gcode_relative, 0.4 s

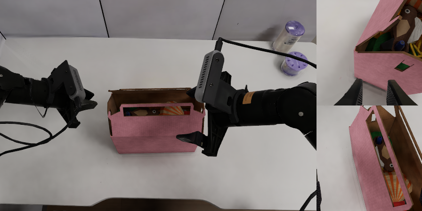R 222 -61 336, 20 67 -71, 97 -24 5, 90. L 305 172 227, 22 -65 -73, -91 -41 10, 22. Camera 10 5 863, 40 -1 -91, 0 -100 1

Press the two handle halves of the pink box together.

T1 G91 G1 X33.8 Y28.4 Z-10.2 A-3.2 B0.0 C6.1 S95.1
T2 G91 G1 X-15.8 Y9.4 Z-15.9 A2.6 B-2.2 C-7.2 S22.3
